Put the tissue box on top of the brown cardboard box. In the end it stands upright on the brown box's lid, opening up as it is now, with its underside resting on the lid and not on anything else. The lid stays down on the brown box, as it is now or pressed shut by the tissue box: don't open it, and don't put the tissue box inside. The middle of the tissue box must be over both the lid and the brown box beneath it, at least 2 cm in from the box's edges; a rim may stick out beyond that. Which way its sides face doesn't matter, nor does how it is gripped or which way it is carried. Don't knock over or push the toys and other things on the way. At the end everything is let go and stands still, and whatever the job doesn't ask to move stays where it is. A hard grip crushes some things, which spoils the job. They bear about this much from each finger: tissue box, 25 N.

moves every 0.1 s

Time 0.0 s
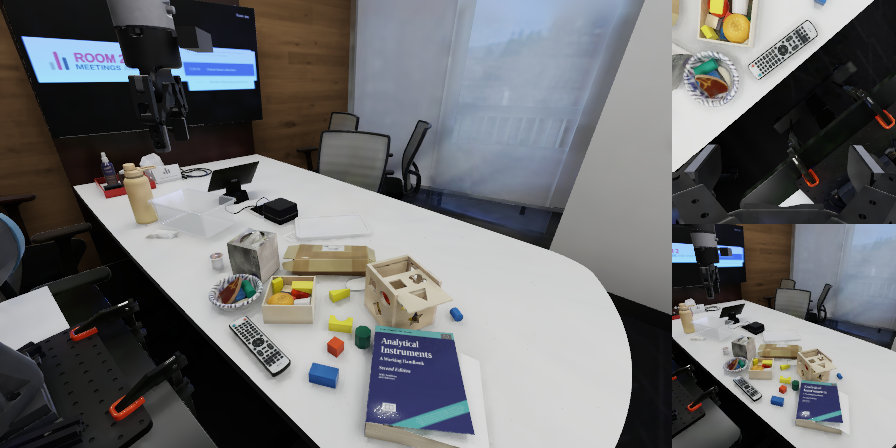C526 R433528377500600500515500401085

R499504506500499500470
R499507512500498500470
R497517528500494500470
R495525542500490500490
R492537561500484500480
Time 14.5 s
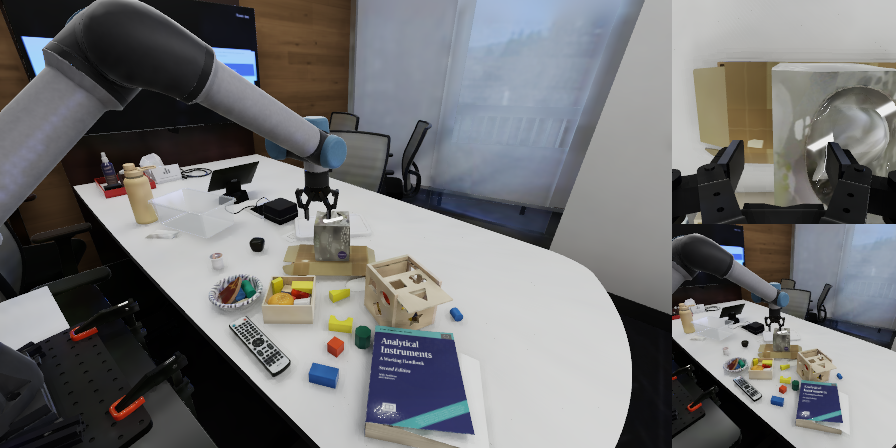C526 R485603473500600500600500497055

R499439500
R499450499
R499460499
R499474499
R499484500
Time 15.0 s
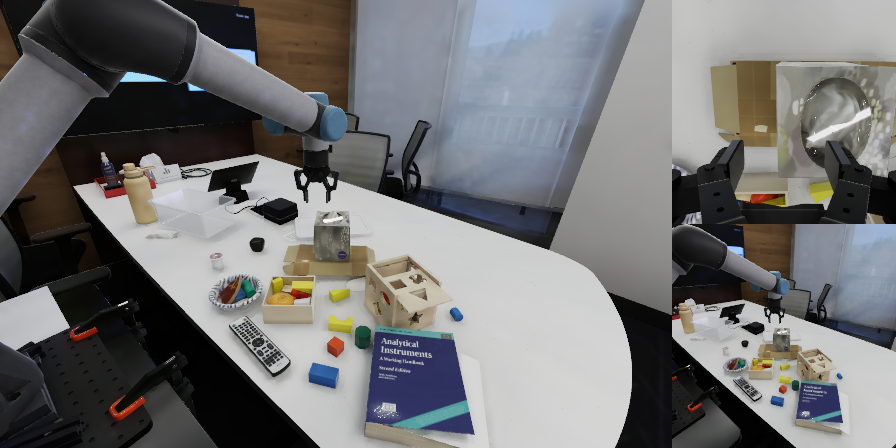C526 R485589473500600500600500497055

R500492500
R500496500
hold
hold
hold
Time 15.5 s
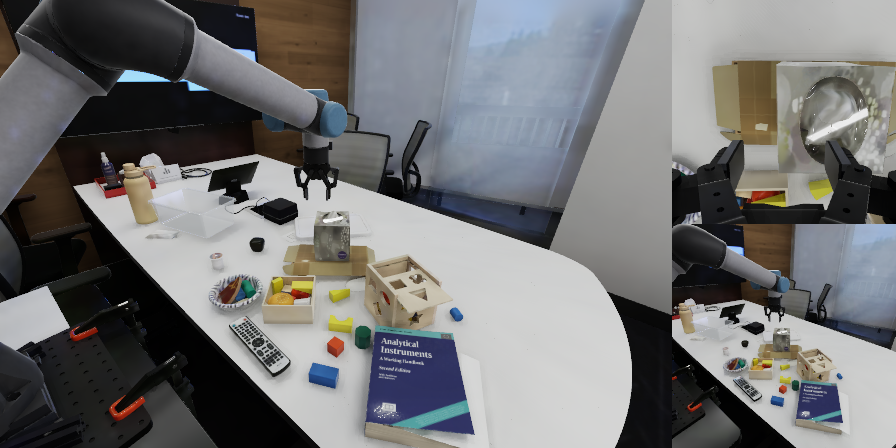C526 R485587473500600500600500497055

hold
hold
hold
hold
hold
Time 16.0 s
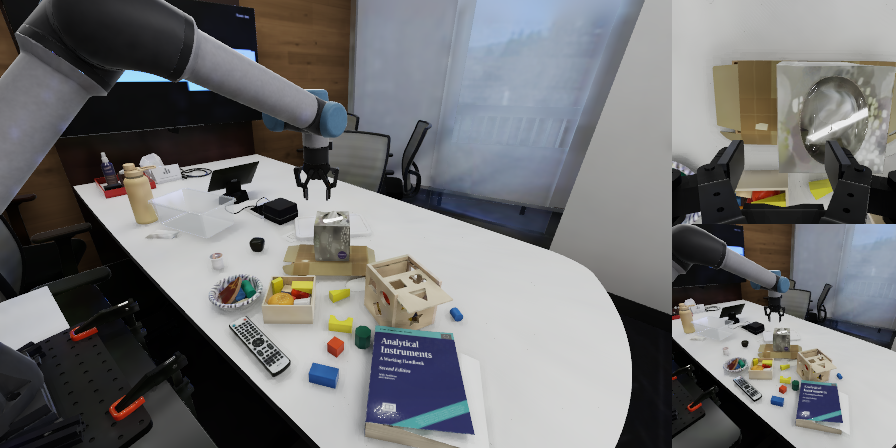C526 R485587473499600500600501497055

hold
hold
hold
hold
hold
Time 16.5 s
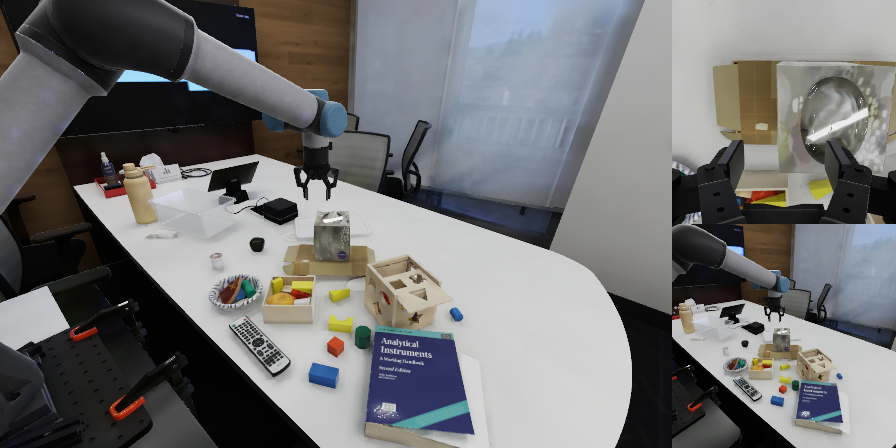C526 R485587473499600500600501497055

done
